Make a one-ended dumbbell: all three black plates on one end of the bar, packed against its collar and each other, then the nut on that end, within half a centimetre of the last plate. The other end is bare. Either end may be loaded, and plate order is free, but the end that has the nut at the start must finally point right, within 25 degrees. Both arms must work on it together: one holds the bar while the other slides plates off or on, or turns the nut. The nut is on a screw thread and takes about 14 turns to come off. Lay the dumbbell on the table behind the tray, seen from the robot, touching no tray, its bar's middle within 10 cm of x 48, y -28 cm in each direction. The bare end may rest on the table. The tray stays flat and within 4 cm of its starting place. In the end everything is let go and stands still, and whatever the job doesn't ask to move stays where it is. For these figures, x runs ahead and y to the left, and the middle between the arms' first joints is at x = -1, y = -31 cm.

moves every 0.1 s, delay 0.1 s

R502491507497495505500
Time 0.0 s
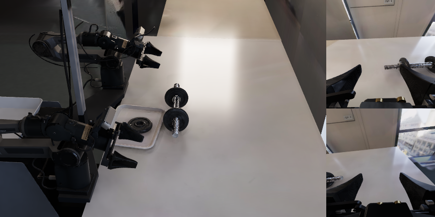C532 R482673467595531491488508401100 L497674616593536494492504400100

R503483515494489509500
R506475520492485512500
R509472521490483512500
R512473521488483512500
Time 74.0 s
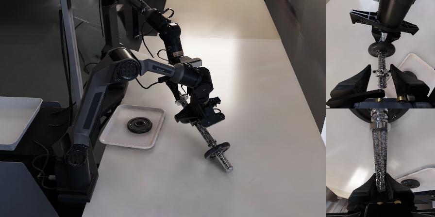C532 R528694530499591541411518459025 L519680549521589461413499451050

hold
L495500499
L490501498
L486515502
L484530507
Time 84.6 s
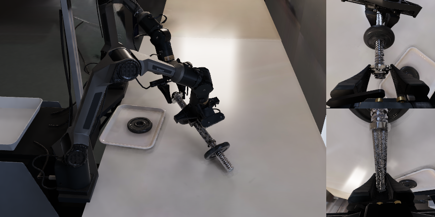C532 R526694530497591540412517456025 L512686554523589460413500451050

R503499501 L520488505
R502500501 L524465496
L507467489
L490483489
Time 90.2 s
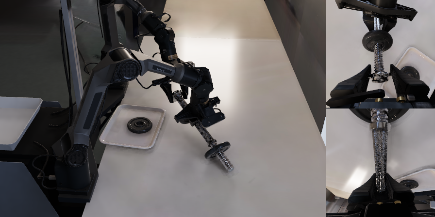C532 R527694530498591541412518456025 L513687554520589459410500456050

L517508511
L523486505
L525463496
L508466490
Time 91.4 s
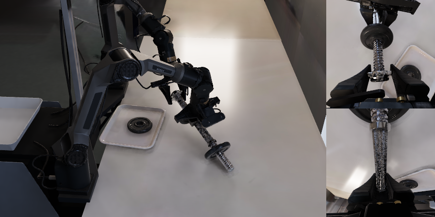C532 R527694530498591541412518457025 L514688555520589459410500456050

L525463496
L509467490
R498500500 L492482490
L481511499
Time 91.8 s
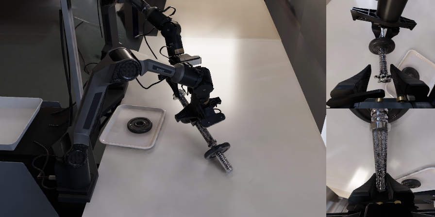C532 R528694530500591541410518460025 L519678552520589458410499456050

L478529505
L483540511
L489529508
L504516509
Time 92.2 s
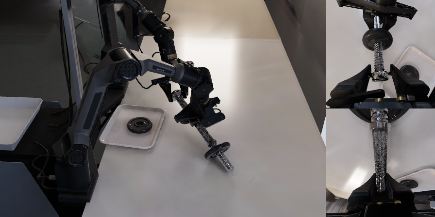C532 R527694530498591541412518457025 L513686554520589459410500456050

R502499501 L517508511
R502499501 L523486504
L525463495
L509466490
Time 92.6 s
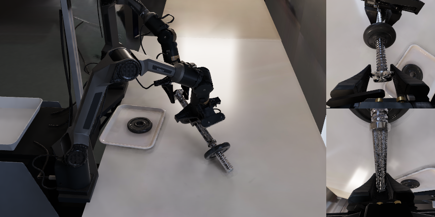C532 R528694530500591541410518460025 L517683554518589458410498457050

L492482491
L481511499
L479529505
L483540510
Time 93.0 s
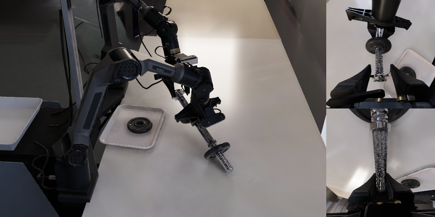C532 R527694530499591541411518458025 L514681553519589459410499456050

L489529507
L503516509
L517507511
L518484501
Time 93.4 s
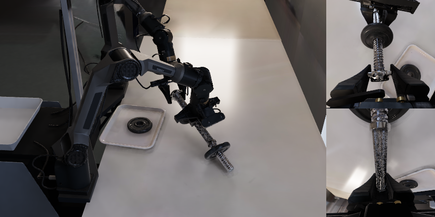C532 R527694530498591541412517457025 L514687556520589459410500456050

L514461488
L509465489
L505481496
L500496500
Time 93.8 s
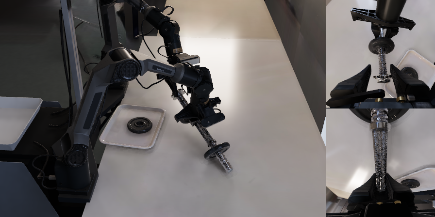C532 R528694530499591541410517459025 L519678553520589459411499455050

L498501501
hold
hold
hold
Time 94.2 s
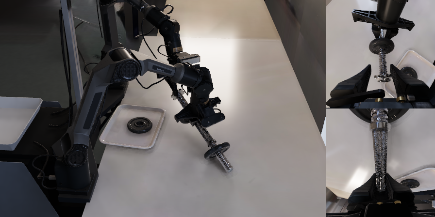C532 R527694530499591541411517459025 L518678553519589459411499455050

hold
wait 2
L493501498500498501500
L486502496500495501500
L482516500500496500500
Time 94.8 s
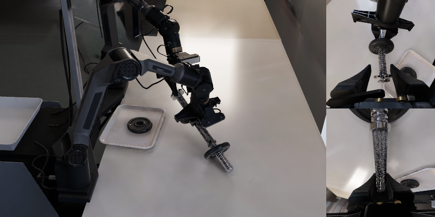C532 R527694530499591541411517458025 L517678552519589459411498454050

L483530506500497500500
L486539509
L488530507
R502500501 L501518509
